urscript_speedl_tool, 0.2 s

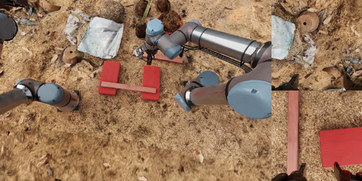R 84 876 456, 0 100 0, -18 0 -98, 58. L -556 566 565, -2 87 49, -100 0 -6, 88. Camera 978, -1 96 27, 100 1 0

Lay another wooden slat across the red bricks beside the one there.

speedl(in_tool([0.081, -0.142, 0.073, 0.00, 0.00, 0.00]), a=5) # right
rq_move(87) # right
speedl(in_tool([0.000, 0.000, 0.000, 0.00, 0.00, 0.00]), a=5) # left
rq_move(0) # left
